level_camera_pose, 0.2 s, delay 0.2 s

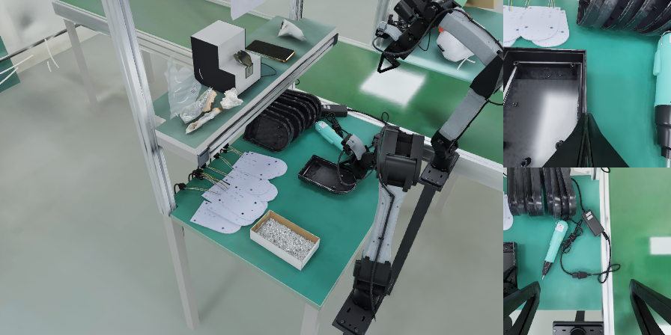R 451 757 1276, -39 89 24, 57 2 82, 98. L 304 1005 1041, -66 60 46, 54 -6 84, 2. Camera 1059, 0 70 72, 100 0 0
R613689569461589524557502582098 L576751510434560546554494584002

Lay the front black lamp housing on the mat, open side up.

L574753510429554545551495586000
